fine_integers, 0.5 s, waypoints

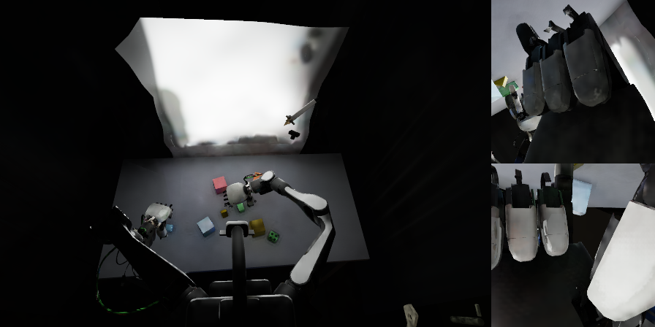R 421 -10 32, -42 -1 -91, 1 -100 0, 67, tips 37 121 71, 41 27 78, 26 76 4, 40 74 -8, 53 73 -26. L 333 328 50, -9 -54 -84, 99 -15 -1, 67, tips 34 -119 73, 34 -28 77, 20 -73 12, 33 -72 -2, 47 -71 -15. Camera -119 -6 1283, 53 -3 -85, -6 -100 0
42143,-1010,3234,30632,127,-6781,6746,3719,12052,7059,4118,2697,7808,2601,7578,416,3965,7358,-834,5298,7312,-2606,33281,32783,4955,20466,17661,-6138,6661,3377,-11924,7322,3396,-2787,7689,1988,-7270,1187,3324,-7173,-206,4729,-7121,-1546

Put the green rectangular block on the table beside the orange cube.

42135,-958,1518,30653,-36,-6950,2373,3939,10534,6931,4266,4170,7546,2601,7577,416,3964,7358,-834,5298,7312,-2606,33288,32799,5025,20439,17704,-6149,6334,3356,-12028,7326,3378,-2695,7702,1988,-7270,1187,3324,-7173,-206,4729,-7121,-1546
